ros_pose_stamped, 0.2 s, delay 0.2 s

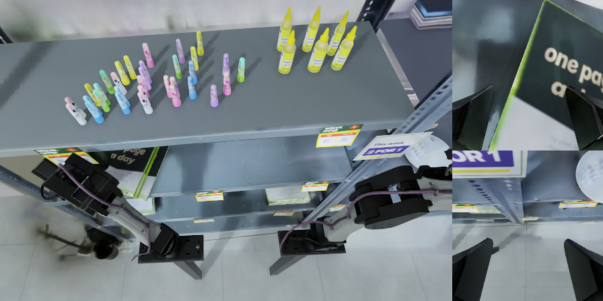R 109 -512 223, 83 -1 -56, 1 -100 3, 87. L 333 515 51, 93 -12 -36, 1 -95 33, 86. Camera -171 49 931, 50 -1 -87, -5 -100 -1
right_pose: {position: {x: 0.1088, y: -0.5123, z: 0.2234}, orientation: {x: 0.884, y: 0.009, z: 0.467, w: 0.010}}
right_gripper: {position: 0.0870}
left_pose: {position: {x: 0.3326, y: 0.5147, z: 0.0514}, orientation: {x: 0.818, y: 0.095, z: 0.550, w: 0.135}}
left_gripper: {position: 0.0861}

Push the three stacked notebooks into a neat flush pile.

right_pose: {position: {x: 0.1089, y: -0.5121, z: 0.2236}, orientation: {x: 0.884, y: 0.009, z: 0.468, w: 0.009}}
left_pose: {position: {x: 0.3295, y: 0.5169, z: 0.0428}, orientation: {x: 0.821, y: 0.100, z: 0.547, w: 0.132}}
left_gripper: {position: 0.0870}
